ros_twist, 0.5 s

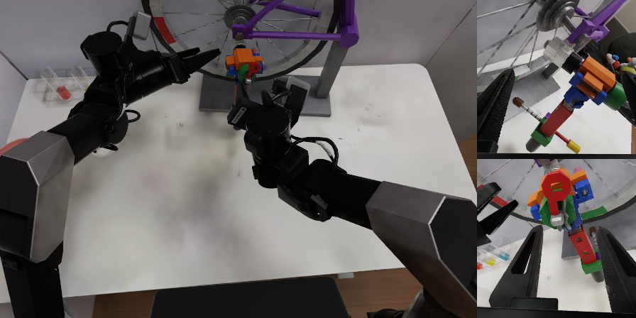R 433 -54 241, 98 8 -20, -3 -86 -51, 45. L 526 38 252, 52 -85 -7, -66 -45 60, 98. Camera 87 -3 696, 42 -3 -91, -7 -100 0

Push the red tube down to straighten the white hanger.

right_twist: {linear: {x: 0.017, y: -0.238, z: 0.010}, angular: {x: 0.08, y: 0.32, z: -0.26}}
right_gripper: {position: 0.046}
left_twist: {linear: {x: -0.153, y: -0.036, z: -0.047}, angular: {x: 0.87, y: -0.15, z: 0.98}}
left_gripper: {position: 0.059}
